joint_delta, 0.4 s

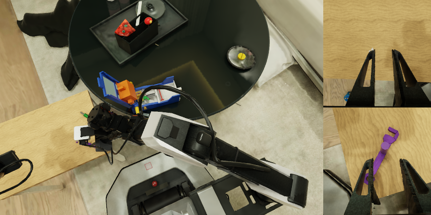R joints 46 155 -101 -10 21 -21, 371 146 42, 18 73 -65, 97 -24 0, 30. L joints 3 109 -46 -9 -1 0, 389 356 153, 58 4 -81, 6 -100 0, 21. Camera 157 -33 742, 31 -13 -94, -39 -92 0

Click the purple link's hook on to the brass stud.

R503510488494501503500 L500500500499500500501
